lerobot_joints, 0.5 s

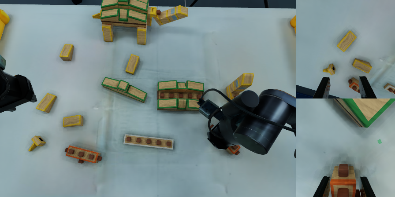R joints -26 -51 39 -112 -37 79 -81, 223 -234 23, 0 0 -100, 67 -74 0, 47. L joints -28 78 -21 -118 68 81 22, 280 332 152, -1 0 -100, 44 -90 -1, 47. Camera 154 0 623, 29 0 -96, 2 -100 1
{"right_j1.pos": -25.6, "right_j2.pos": -50.8, "right_j3.pos": 39.0, "right_j4.pos": -112.0, "right_j5.pos": -37.4, "right_j6.pos": 78.5, "right_j7.pos": -81.0, "right_grip.pos": 98, "left_j1.pos": -27.7, "left_j2.pos": 78.0, "left_j3.pos": -21.4, "left_j4.pos": -117.7, "left_j5.pos": 68.0, "left_j6.pos": 81.1, "left_j7.pos": 22.3, "left_grip.pos": 98}

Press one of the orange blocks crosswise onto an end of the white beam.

{"right_j1.pos": -25.5, "right_j2.pos": -50.4, "right_j3.pos": 39.2, "right_j4.pos": -111.5, "right_j5.pos": -37.2, "right_j6.pos": 78.3, "right_j7.pos": -81.1, "right_grip.pos": 8, "left_j1.pos": -27.7, "left_j2.pos": 78.0, "left_j3.pos": -21.4, "left_j4.pos": -117.7, "left_j5.pos": 68.0, "left_j6.pos": 81.1, "left_j7.pos": 22.3, "left_grip.pos": 100}
